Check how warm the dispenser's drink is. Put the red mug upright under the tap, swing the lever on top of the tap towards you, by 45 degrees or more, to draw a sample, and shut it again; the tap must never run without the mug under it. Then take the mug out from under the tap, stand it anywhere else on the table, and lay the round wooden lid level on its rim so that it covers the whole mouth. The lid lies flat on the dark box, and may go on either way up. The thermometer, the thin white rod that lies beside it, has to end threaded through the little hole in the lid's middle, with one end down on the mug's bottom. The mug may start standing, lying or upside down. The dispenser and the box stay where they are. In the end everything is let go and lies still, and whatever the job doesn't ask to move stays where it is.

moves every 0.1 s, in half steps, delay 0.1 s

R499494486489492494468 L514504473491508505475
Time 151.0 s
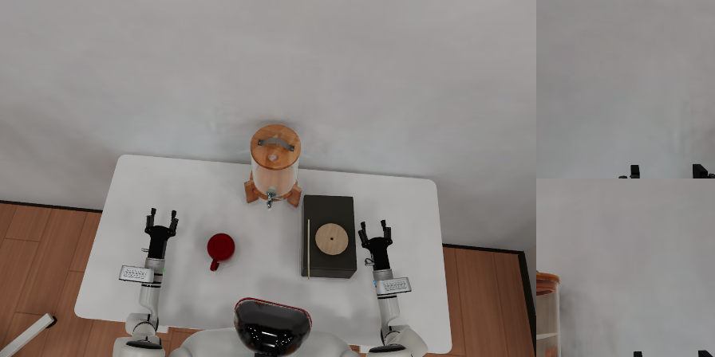C564 R584800360488483598598510514060e583764261 L422793365511477597599492487059e427767262

R497488472482482488468 L527508447480516512475
R506488467483486489480e586454413 L513514446483508512485
R512492466483488486500 L509514448483508512500
R498490468479482485500 L525512441477516512500
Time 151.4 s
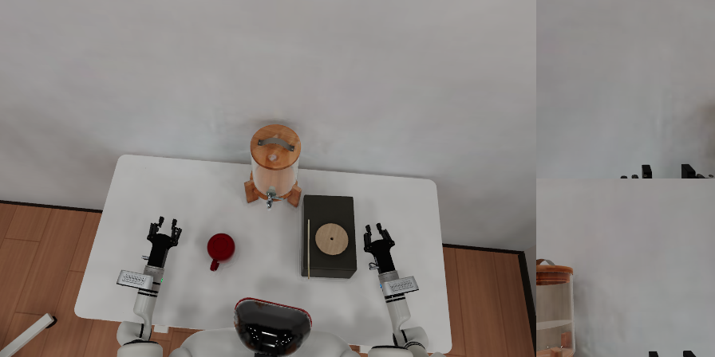C564 R583797356478493597597506523029e597758248 L427794357520488597598496479036e426766244

R506490474484486487500 L513508452483512512500e467472432
R507494472483486489500 L511512452483510512500e465466441
R498494468479482485500 L521510442479514514500
R502492476484486487500 L513508452484512513500
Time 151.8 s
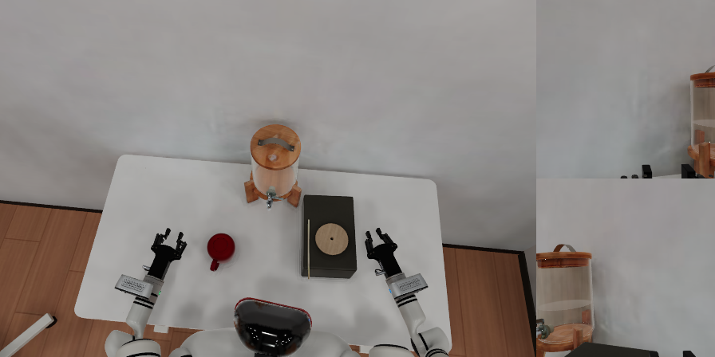C564 R582796350467508594594502533028e608747241 L433795347531503595595499469036e420760230

R503494474484486487500 L515510450484512513500
R497496466480482486500 L525512441479516514500
R502496476486486489500 L518510453483512512500
R500500474484486487500 L515510453483512512500
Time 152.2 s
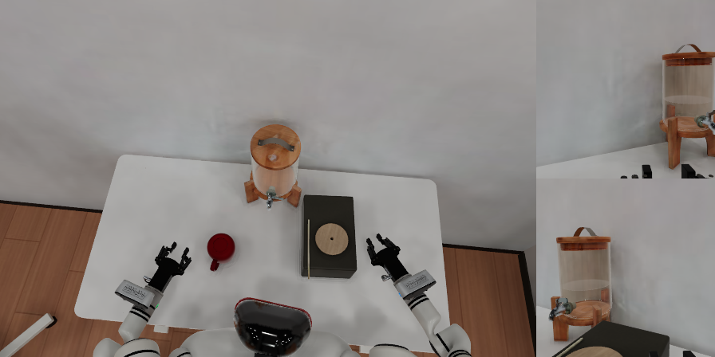C564 R581794345458522588590499544028e616733240 L438797337539517590592502460036e414751220

R494500469479482485500 L528510440479516514500
R496496479486486486500 L518508453483514512500
R498498477486484486500 L516510451483514512500
R492504468480480486500 L525512441479516514500
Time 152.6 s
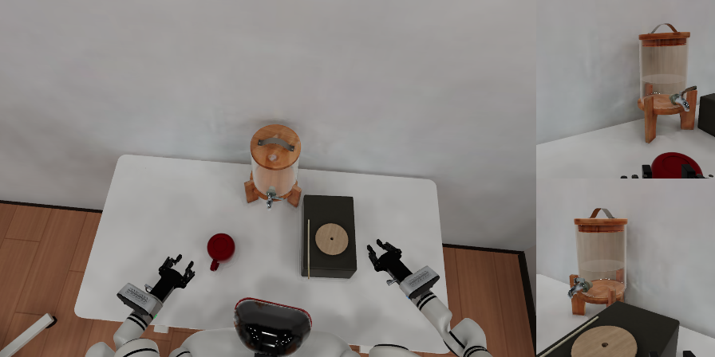C564 R580794339451536580585498553028e621722242 L442799327546532583587503451036e407741216

R498500480487486487500 L519508451484514510500
R498500480487486487500 L514508454486512511500
R495504475483484489500 L519510451483514512500
R498500480487484487500 L521506452484514510500
